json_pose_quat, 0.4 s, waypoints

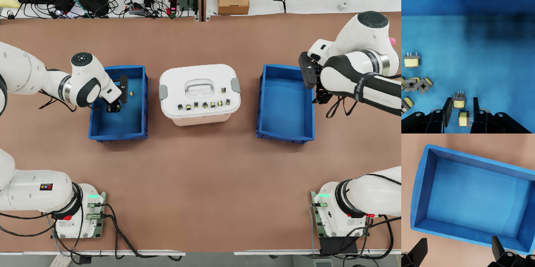R 373 -393 239, 1 0 -100, 99 11 1, 90. L 421 417 32, -1 0 -100, -100 -6 1, 34. Camera -87 23 1040, 35 0 -94, 0 -100 -1
{"right": {"position": [0.373, -0.393, 0.239], "rotation": [0.003, 0.667, 0.745, 0.001], "gripper": 0.090}, "left": {"position": [0.421, 0.417, 0.032], "rotation": [0.003, 0.729, -0.685, -0.001], "gripper": 0.034}}

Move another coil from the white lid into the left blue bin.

{"left": {"position": [0.417, 0.410, 0.059], "rotation": [0.002, 0.729, -0.685, -0.002]}}
